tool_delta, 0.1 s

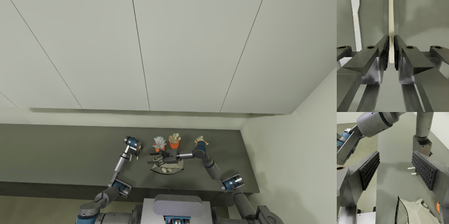R -137 953 432, -88 46 13, 16 2 99, 54. L -296 1235 589, 1 99 14, 100 -1 1, 7. Camera 1283, -1 74 67, 100 1 0

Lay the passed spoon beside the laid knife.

R500500500500500500502 L505500499503502495493
